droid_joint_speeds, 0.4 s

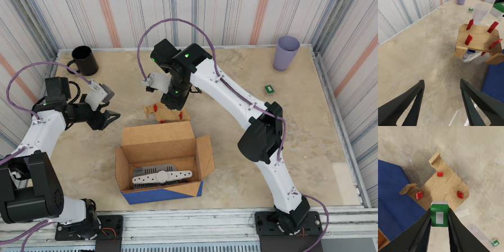R joints 45 130 137 -82 -4 -24, 339 46 188, 13 24 -96, 93 -36 4, 26. L joints 9 81 53 -30 42 47, 343 245 156, 49 -59 -65, -77 -64 0, 60. Camera -169 -2 936, 50 0 -87, -2 -100 -1

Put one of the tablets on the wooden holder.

[0.05, 0.25, 0.31, -0.12, 0.01, 0.07, 0.83, 0.00, 0.00, 0.00, 0.00, 0.00, 0.00, 0.34]
